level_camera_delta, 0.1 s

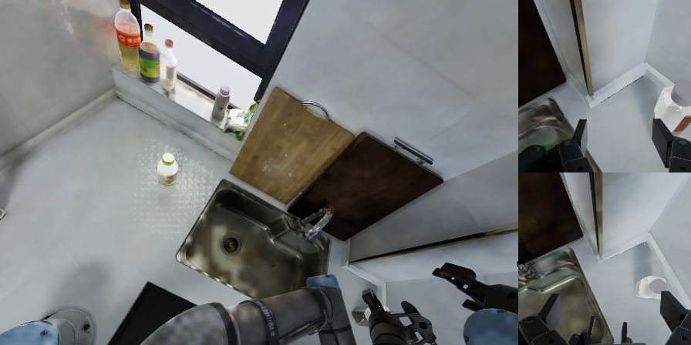R 654 378 32, 33 89 31, 70 0 -72, 88. L 621 579 -4, 65 64 41, 53 0 -85, 59. Camera 695, 31 79 53, 93 -37 0

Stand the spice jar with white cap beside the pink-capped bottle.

R500500500500500500500 L552517455499505501499
